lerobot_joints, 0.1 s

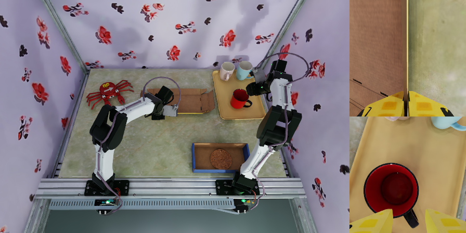R joints -20 111 99 -51 -18 -33, 460 -416 159, 50 14 -85, 30 -95 1, 31. L joints -36 115 82 -37 -13 57, 388 74 45, 40 0 -92, -92 1 -40, 2. Camera -174 2 949, 51 -1 -86, -1 -100 1
{"right_j1.pos": -20.0, "right_j2.pos": 111.1, "right_j3.pos": 99.1, "right_j4.pos": -51.4, "right_j5.pos": -17.9, "right_j6.pos": -33.1, "right_grip.pos": 34, "left_j1.pos": -35.5, "left_j2.pos": 115.4, "left_j3.pos": 82.4, "left_j4.pos": -37.4, "left_j5.pos": -13.3, "left_j6.pos": 57.2, "left_grip.pos": 2}

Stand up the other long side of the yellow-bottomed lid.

{"right_j1.pos": -17.5, "right_j2.pos": 114.5, "right_j3.pos": 103.4, "right_j4.pos": -58.8, "right_j5.pos": -18.0, "right_j6.pos": -40.1, "right_grip.pos": 35, "left_j1.pos": -38.8, "left_j2.pos": 111.2, "left_j3.pos": 78.5, "left_j4.pos": -44.4, "left_j5.pos": -10.8, "left_j6.pos": 52.7, "left_grip.pos": 0}
